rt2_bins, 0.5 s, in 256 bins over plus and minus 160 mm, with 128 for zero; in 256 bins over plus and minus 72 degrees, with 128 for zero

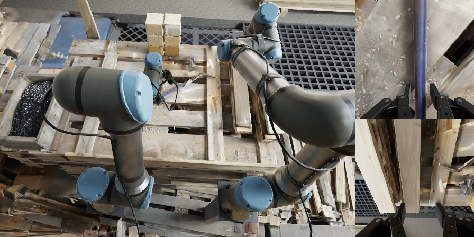R 657 -298 250, 38 -2 -93, 0 100 -2, 57. L 495 122 17, 0 1 -100, -78 -63 0, 38. Camera -141 -6 988, 48 0 -88, 5 -100 2

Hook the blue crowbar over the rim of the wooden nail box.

0 128 128 128 128 128 128 87 128 128 127 128 128 128 255
